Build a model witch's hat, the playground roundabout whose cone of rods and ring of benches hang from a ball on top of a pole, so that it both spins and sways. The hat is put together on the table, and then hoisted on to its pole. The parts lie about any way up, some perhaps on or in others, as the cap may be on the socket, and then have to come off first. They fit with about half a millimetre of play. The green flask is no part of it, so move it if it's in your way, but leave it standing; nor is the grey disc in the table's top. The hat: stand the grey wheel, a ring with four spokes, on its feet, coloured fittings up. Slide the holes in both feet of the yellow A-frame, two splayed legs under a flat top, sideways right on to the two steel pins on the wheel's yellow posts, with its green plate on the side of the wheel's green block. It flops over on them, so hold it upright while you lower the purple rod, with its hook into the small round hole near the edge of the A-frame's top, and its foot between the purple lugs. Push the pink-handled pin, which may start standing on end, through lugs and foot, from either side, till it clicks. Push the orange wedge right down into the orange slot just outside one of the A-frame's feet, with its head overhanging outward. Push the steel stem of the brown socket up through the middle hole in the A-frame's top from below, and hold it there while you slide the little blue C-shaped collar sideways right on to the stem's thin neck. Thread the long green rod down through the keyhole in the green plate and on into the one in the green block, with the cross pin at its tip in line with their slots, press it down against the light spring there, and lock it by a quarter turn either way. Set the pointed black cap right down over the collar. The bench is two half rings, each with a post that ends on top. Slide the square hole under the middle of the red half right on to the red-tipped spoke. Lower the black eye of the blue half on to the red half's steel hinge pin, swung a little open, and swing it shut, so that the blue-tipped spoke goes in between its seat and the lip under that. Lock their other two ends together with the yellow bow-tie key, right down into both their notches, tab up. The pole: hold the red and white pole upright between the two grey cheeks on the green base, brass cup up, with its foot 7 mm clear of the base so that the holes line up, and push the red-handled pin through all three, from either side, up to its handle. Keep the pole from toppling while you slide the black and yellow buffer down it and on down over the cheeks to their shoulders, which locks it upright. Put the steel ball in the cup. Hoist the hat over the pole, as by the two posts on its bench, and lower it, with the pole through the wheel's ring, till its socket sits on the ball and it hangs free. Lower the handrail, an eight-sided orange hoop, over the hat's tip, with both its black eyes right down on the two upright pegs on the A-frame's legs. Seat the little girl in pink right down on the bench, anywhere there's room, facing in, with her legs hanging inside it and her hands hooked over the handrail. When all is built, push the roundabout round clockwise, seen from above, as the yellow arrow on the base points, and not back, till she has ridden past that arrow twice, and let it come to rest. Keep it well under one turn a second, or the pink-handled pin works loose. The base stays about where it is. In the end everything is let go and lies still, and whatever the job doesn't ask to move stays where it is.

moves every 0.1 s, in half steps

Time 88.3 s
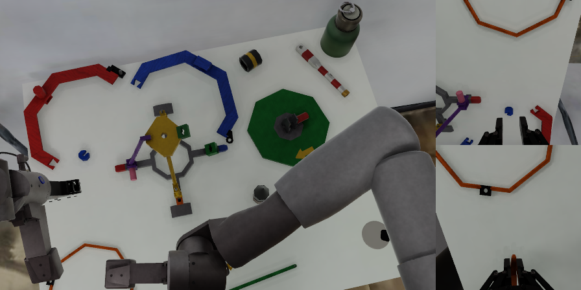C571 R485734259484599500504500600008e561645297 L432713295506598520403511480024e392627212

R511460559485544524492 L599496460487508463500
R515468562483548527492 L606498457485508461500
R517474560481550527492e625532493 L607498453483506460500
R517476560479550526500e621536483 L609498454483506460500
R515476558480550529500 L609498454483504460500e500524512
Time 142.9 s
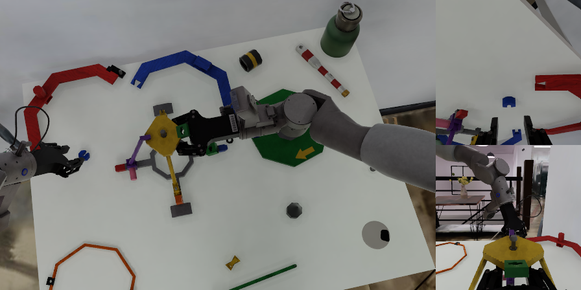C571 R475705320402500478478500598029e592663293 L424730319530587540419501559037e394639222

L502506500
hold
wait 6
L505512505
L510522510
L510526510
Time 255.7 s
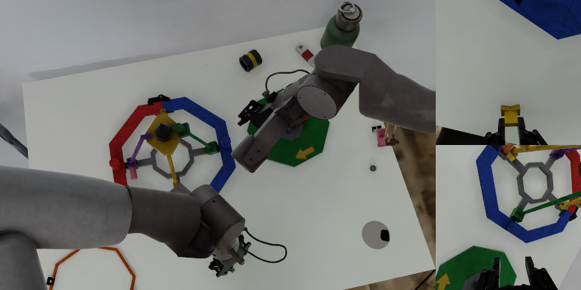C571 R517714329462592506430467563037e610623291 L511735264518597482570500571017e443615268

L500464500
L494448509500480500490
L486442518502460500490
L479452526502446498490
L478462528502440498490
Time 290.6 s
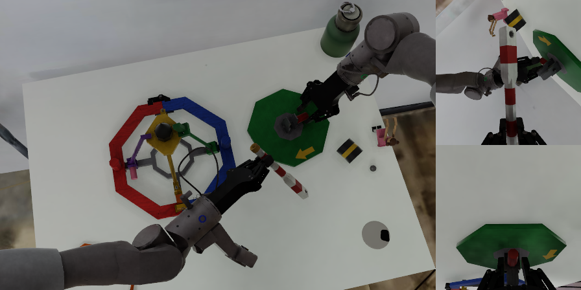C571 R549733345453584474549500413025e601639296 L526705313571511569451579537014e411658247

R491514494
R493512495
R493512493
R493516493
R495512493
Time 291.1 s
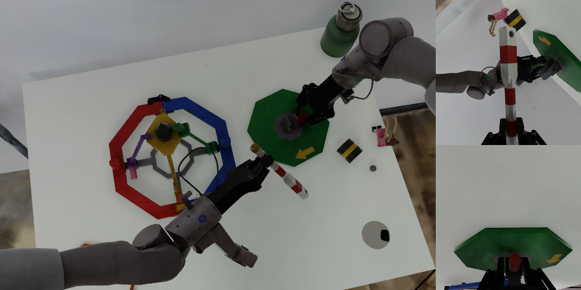C571 R547736344453584474549500413025e600641296 L526705313571511569451579537014e411658247

R497508495
R500504498498500500474
R500504498498500500474
R500502500500500500486
R500500500500500500486
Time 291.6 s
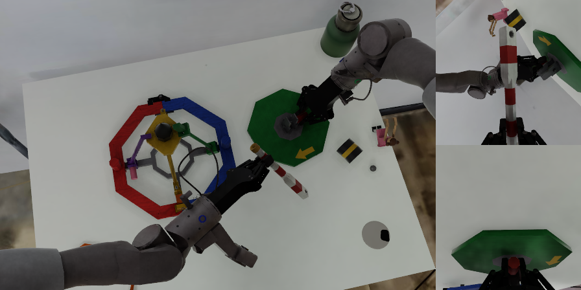C571 R547736344453584473549499413015e599641296 L526705313571511569451579537014e411658247

R498500500500500500486
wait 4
R500500500
R502500500
R506500503
R507500503
R511500506
R513500507500500498490
R509500506
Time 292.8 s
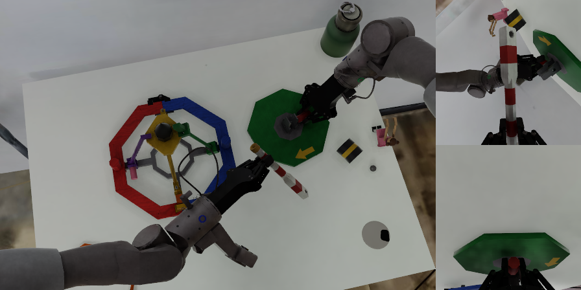C571 R549736345454584473549499413015e599642296 L526705313571511569451579537014e411658247

R509500506501500496490
R515500507
R515500507
R515500509503502496490
R515500509
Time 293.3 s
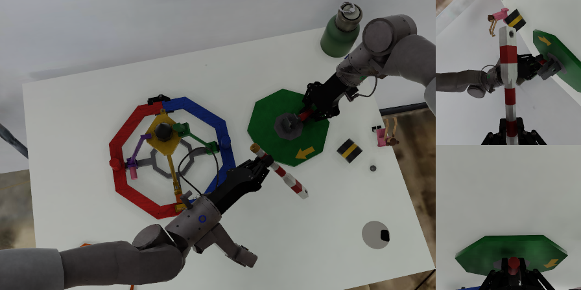C571 R551736346455585474549499413015e599641296 L526705313571511569451579537014e411658247

R517500509
R519500510503500496490
R519500510
R515500507
R513500507
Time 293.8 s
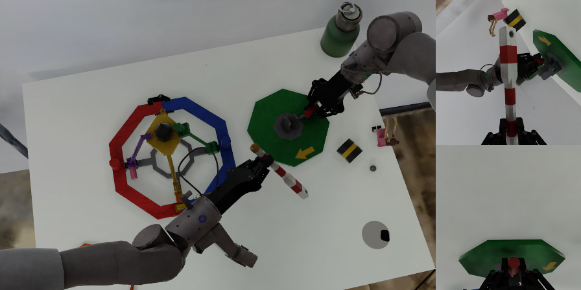C571 R553736348456586475549500413015e599641296 L526705313571511569451579537014e411658247

R511500504
R510500502
hold
hold
hold
L504494509503498507490
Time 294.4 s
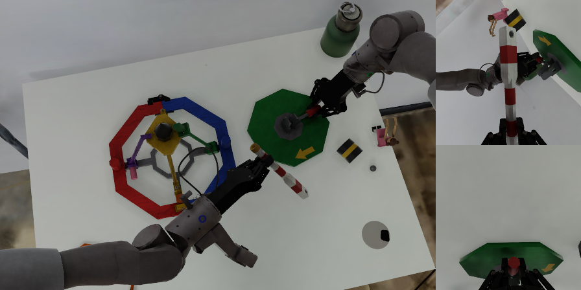C571 R555736348457587475549499413015e599642296 L526705313570512570450579536014e412657248

L511490518506496513490
L525474531513492527490
L533466543517488540490
L541454551520486545490
L544452555522486547490
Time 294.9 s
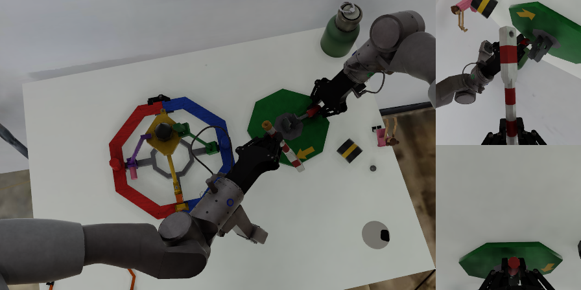C571 R555736348457587475549499413015e599642296 L530700325555523580425555536014e422647260

L546452556523488549490
L544452559523486551490
L543452561523486551490
L545448562523486551490e602458532
L535472550519488538490e579488521
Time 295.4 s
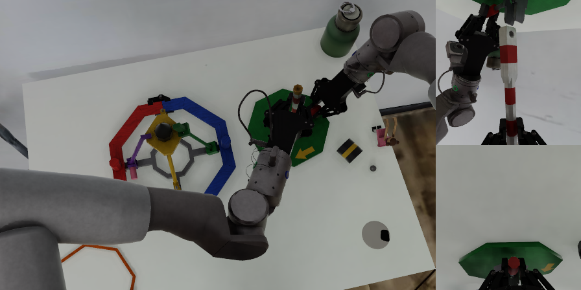C571 R555736348457587475549499413015e599642296 L538691338533529590406512531014e444632271

L528496536514492525490
L513520517505496515490
L505524505
L500518500e496530501
L500508500e492524498
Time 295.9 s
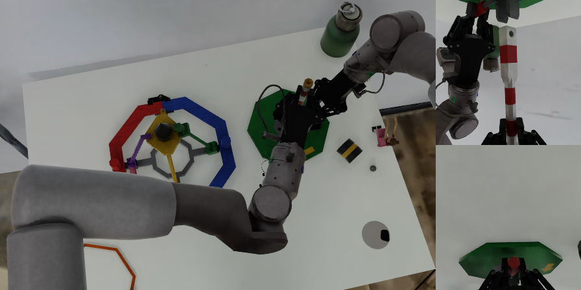C571 R555736348457587475549499413015e599642296 L542692342527526593404499528014e452635273

L498504502
hold
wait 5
L498500498
L500504498
L500508498e490528498
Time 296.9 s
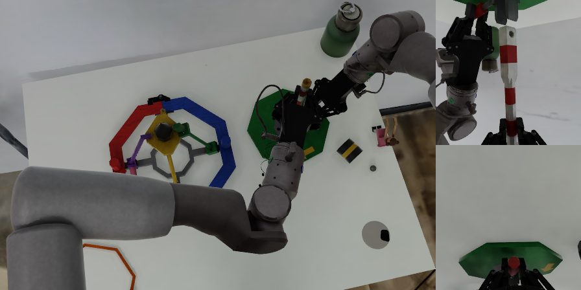C571 R555736348457587475549499413015e599642296 L542692343527526593404499528014e451636273

L500510498e488532498
L498512500
L500506500
L502504500
L502504500e493522497
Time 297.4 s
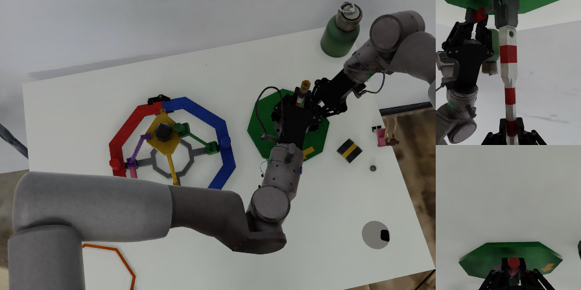C571 R555736348457587475549499413015e599642296 L541694343526527593404500527014e450640273

L502504498e491526496
L498506500
L500506500
L500504500
L500504498e494520497
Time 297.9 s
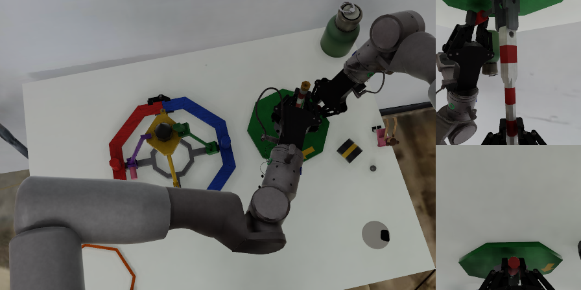C571 R555736348457587475549499413015e599642296 L542695343526526593404499528014e449644272

L502508498e493528495
L500516500
L500514500
L500514500
L500516498
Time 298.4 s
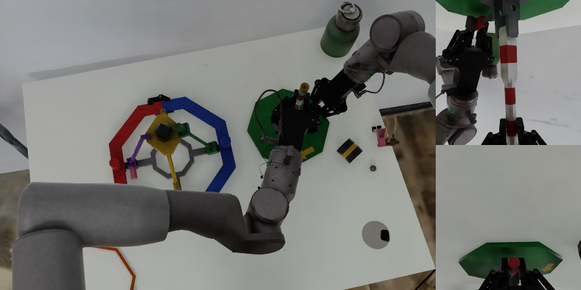C571 R555736348457587475549499413015e599642296 L541697343526526593404500527014e448648271

L503516496e495528493
L503516496e495532493
L500516498
L500512500
L500512500
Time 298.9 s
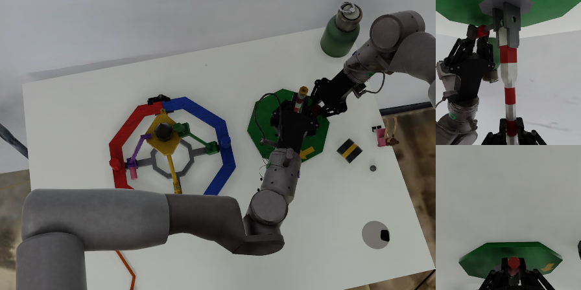C571 R555736348457587475549499413015e599642296 L542701343526526593404500527014e448653270

L500516498e497526493
L502516498e496528491
L500516498
L500512500
L500508500
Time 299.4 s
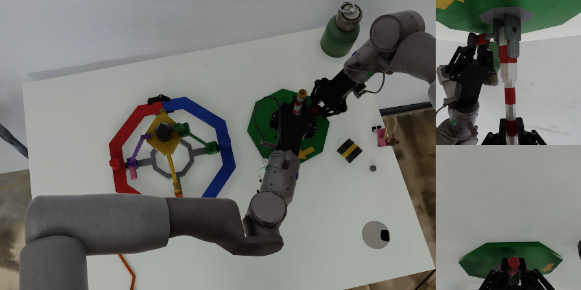C571 R555736348457587475549499413015e599642296 L542704343526527593404500527014e447657269

L500506498
L502504498e496522491
L502504498e496526491
L500504500
hold
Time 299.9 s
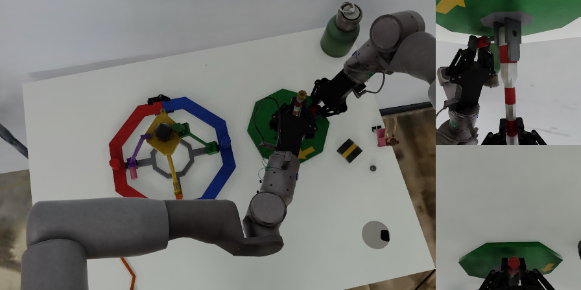C571 R555736348457587475549499413015e599642296 L542705343526527593404500527014e447660268

hold
hold
hold
hold
hold
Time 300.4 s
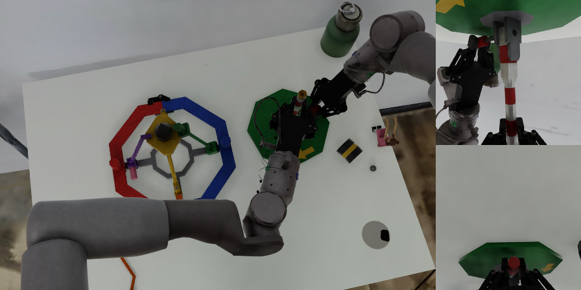C571 R555736348457587475549499413015e599642296 L542704343526527593404500528014e447660268

hold
hold
R498500500500502502490
R496498499497504504490
hold
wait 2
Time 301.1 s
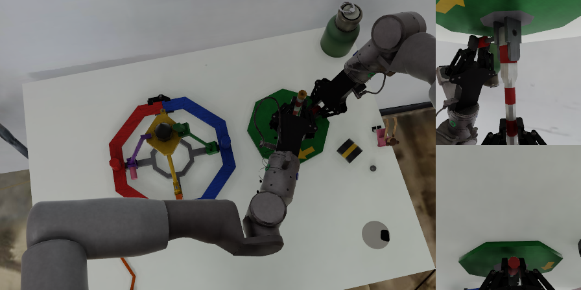C571 R555736348455586475547499412015e599642296 L542704343526527593404500528014e447661268

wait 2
R496500499
R494500499
R494498497
R494498497
R496498499
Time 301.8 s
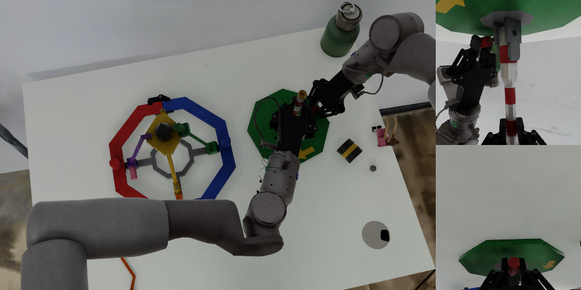C571 R553736347455585475547499412015e599642296 L542704343526527593404500528014e447661268

R498500500
R496500497
R496500497
R496498499
R496498499
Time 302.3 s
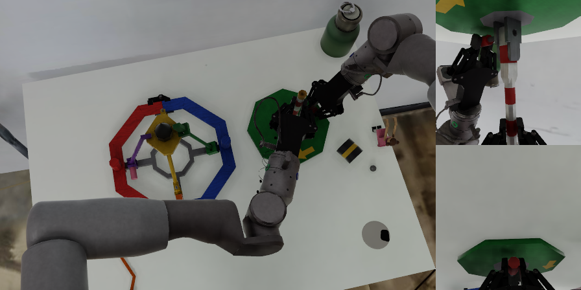C571 R553736347455586474547499412015e599642296 L542704343526527593404500528014e447661268

R496498499
R496498499
R496498499
R496498499
R498498500
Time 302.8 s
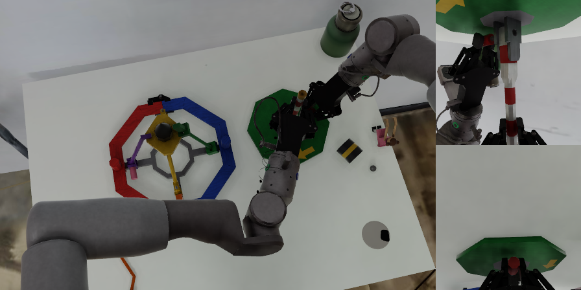C571 R552736346455585474547499412015e599641296 L542704343526527593404500528014e447661268

R494498499
R491498496
R491498496
R494498499
R496498499
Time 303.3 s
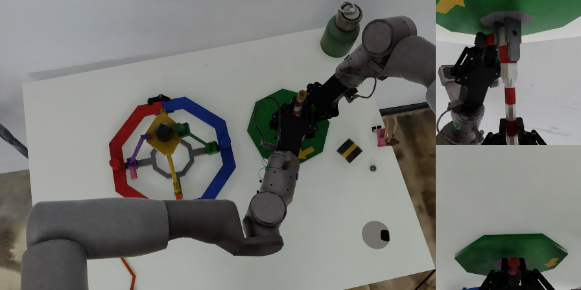C571 R550736345455586474547499412015e600641296 L542705343526527593404500528014e447661268

R494498499
R494498499
R496498499
R496498499
R494498499
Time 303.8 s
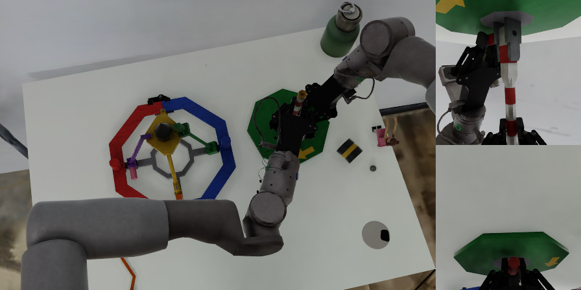C571 R549736345455586475547499412015e600640296 L542705343526527593404500528014e447661268

R494498499
R494498499
R494496499
R493496497
R493498497
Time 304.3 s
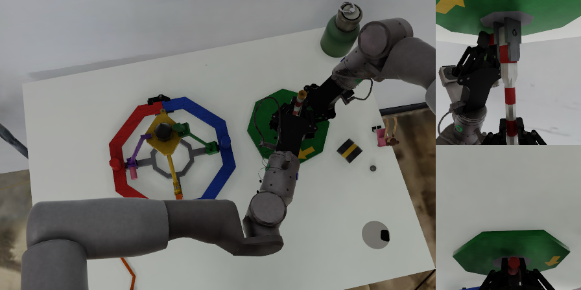C571 R548736344455586475547499412015e600640296 L542705343526527593404500528014e447661268

R493498497
R492498498
R492496498
R492496498
R494498499
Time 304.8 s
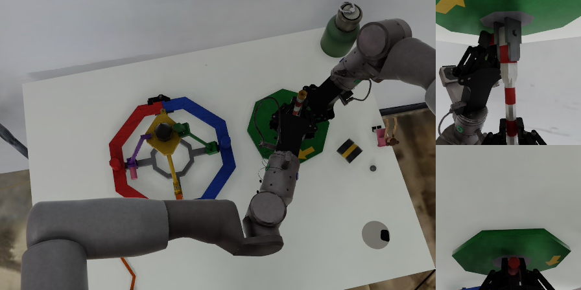C571 R548736344455586475547498412015e600639296 L542705343526527593404500528014e447661268

R494498499
R494498499
R494498499
R494498499
R496498499
hold
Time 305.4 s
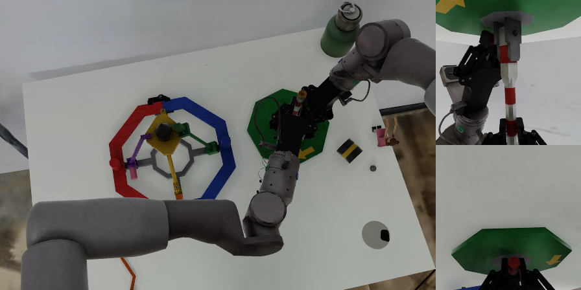C571 R547736344455586475547499412015e600639296 L542705343526527593404500527014e447661268

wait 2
R500498500500500502514
R500498500500500502508
R500498500500500500505
R506504499
R506504499
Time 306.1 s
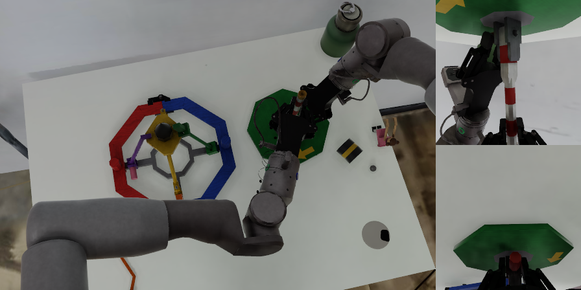C571 R546735344454585475547499412022e600639296 L542705343526527593404500527014e447661268

R506504499
R506500501
R508494502
R511484506500500500505
R515476509500500500505
R516468513
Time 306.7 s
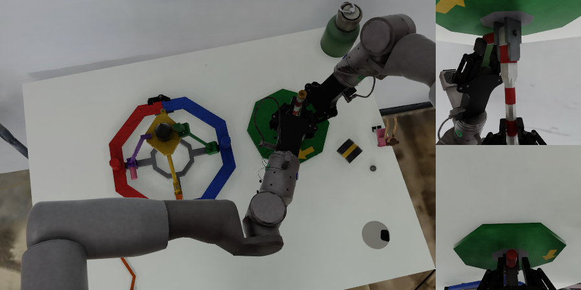C571 R549733344455585474548498412026e601638296 L542705343526527593404500527014e447661268

R516464513
R510470512
R506480509
R501490504
R499494504
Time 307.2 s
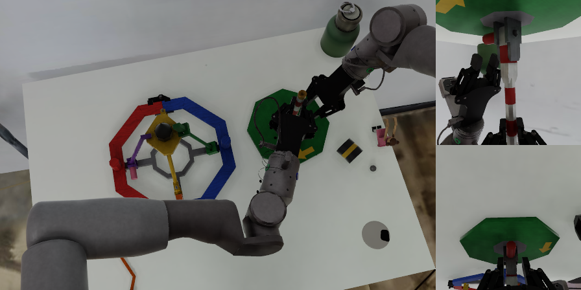C571 R551728346455586474548498412026e602636295 L542705343526527593404500527014e447661268

R498496502
R498498502
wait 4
R502496498498510498500
R505494497495518495500
R512486490489532494525
R515484487485544491525
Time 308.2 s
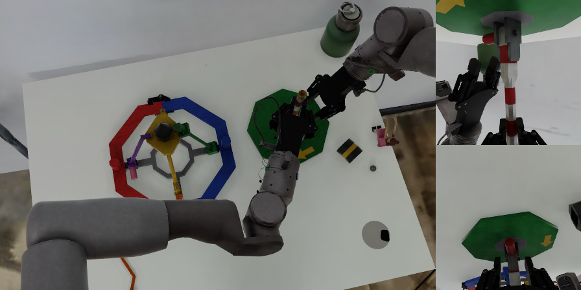C571 R552726345454586478530492405041e607633293 L542705343526527593404500527014e447661268

R518480483483552491516
R516480483481556490500
R518484483481558492500
R518488483481558492500e551500465
R518490481479556494500e551508465
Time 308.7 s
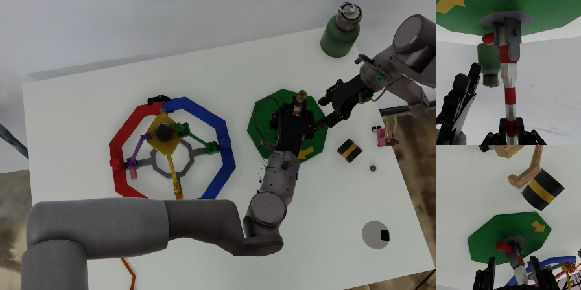C571 R557723342453587488482477404051e618629287 L542705343526527593404500527014e447661268

R512490482480558498500
R514496480480558498500
R514496480480556498500
R514494482480558500500
R514498480479558502500
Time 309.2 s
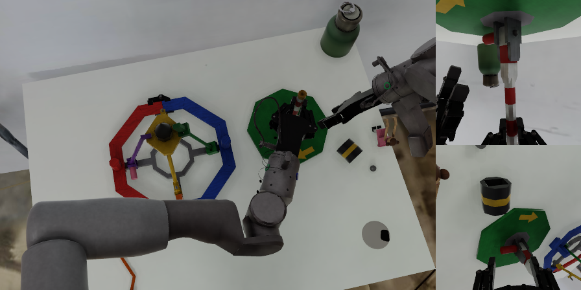C571 R560721339450587499436463433051e628632278 L542705343526527593404500527014e447661268

R516500479479558504500
R516502479479556504500
R516502479477556504500
R516502481477556506500
R516500483478558508500
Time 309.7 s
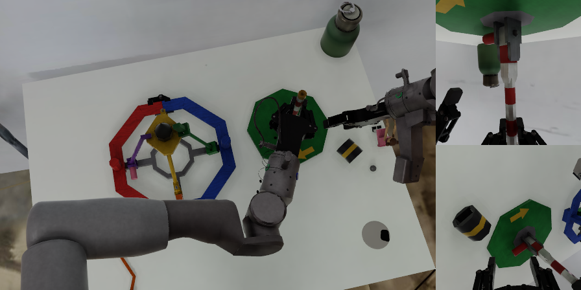C571 R564721335449586509415451483051e636635268 L542705343526527593404500528014e447661268

R518500481480558508500
R518502479480556508500
R516502479478556510500
R516500481477556512500
R516500481479556514500
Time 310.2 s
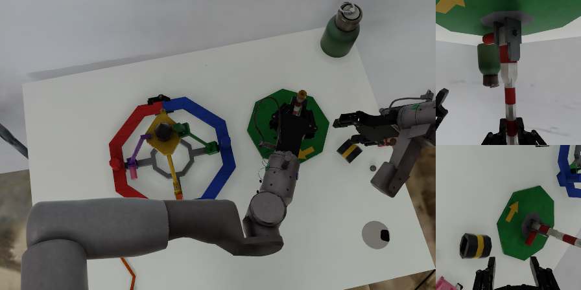C571 R568721331449584520425445538051e643636256 L542705343526527593404500528014e447661268

R516502481479556516500
R516502479477556516500
R516504479476554518500
R514504480478554518500
R516506481478554520500
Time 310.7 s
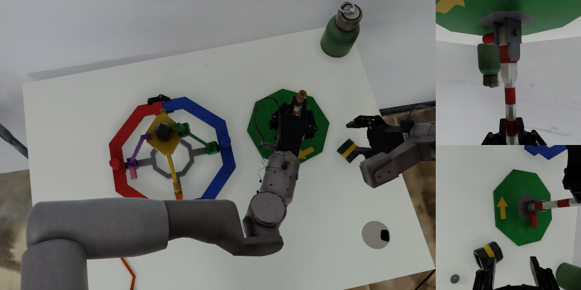C571 R572720328449580531469449581051e647639243 L542705343526527593404500528014e447661268

R512504478477554522500
R516506479477554522500
R514506478479554523500
R516510481479554524500e505490464
R514510478479552526500e504486468
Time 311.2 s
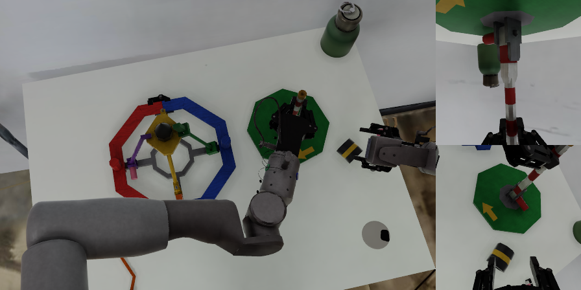C571 R576721324449575542524465591051e648639233 L542705343526527593404500528014e447661268

R519518475477550526500
R517520477476550528500
R518524479478550528500
R516526481478550530500
R503532493483538523500
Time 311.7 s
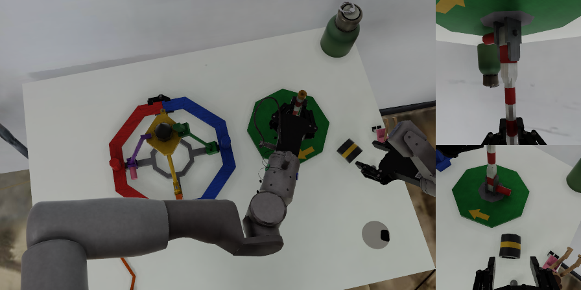C571 R580725320451571550567494574051e649639227 L542705343526527593404500528014e447661268

R493536505489524516500
R488530510495510507500
R490524510
R491512506
R498506502
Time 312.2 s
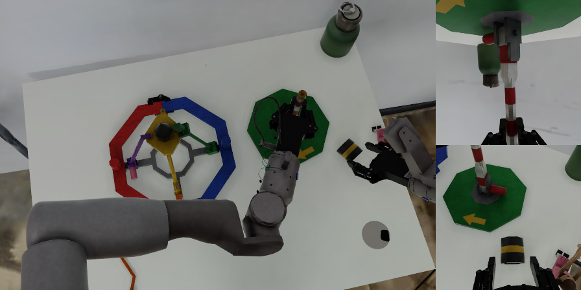C571 R578731322451570552573500569051e648639233 L542705343526527593404500528014e447661268

hold
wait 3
R493512507
R488520512
R488520512
R490516508
